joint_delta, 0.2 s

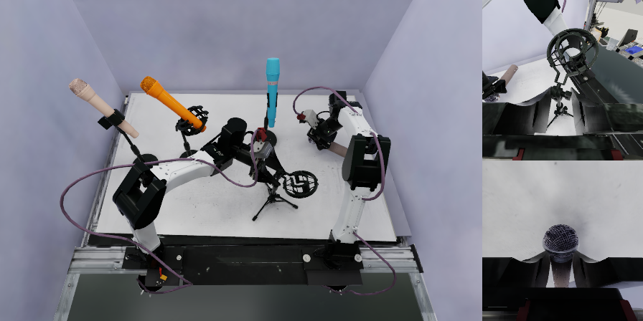R joints -4 125 102 -57 -15 -65, 451 -325 64, 20 25 -95, 88 -48 6, 40. L joints -44 102 71 18 72 14, 205 -114 243, -44 -89 -8, -90 44 0, 36. Camera -156 9 966, 50 0 -87, 0 -100 0

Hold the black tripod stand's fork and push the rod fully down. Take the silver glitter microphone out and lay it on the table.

R493556495511517490460 L496528452493502486464
